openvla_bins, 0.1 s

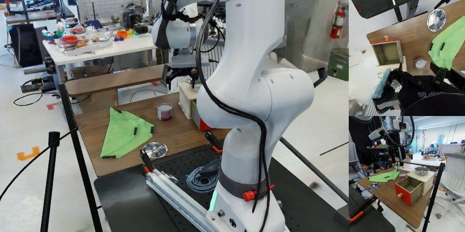R 28 -110 1245, -3 80 59, -98 8 -15, 90. Camera 743, 0 -85 -53

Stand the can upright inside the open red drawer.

118 129 137 127 128 128 254
